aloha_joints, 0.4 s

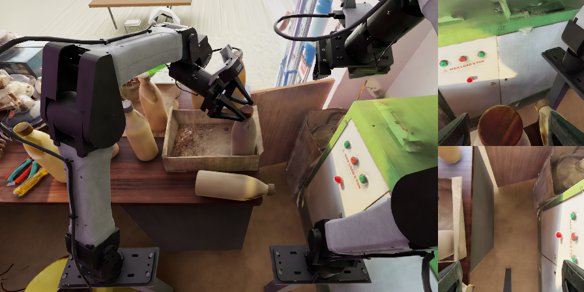R joints -6 80 99 -80 -3 -5, 302 -262 306, 49 0 -87, 0 -100 0, 75. L joints -26 119 105 -74 68 84, 297 -78 218, -39 -84 -37, -91 40 4, 60. Camera -97 -19 568, 62 0 -78, -1 -100 -2
[-0.454, 2.070, 1.838, -1.287, 1.189, 1.473, 0.61, -0.098, 1.389, 1.720, -1.391, -0.051, -0.088, 0.76]

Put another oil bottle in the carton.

[-0.198, 1.869, 1.765, -1.488, 1.089, 1.479, 0.75, 0.186, 1.590, 1.716, -1.082, 0.125, 0.161, 0.76]
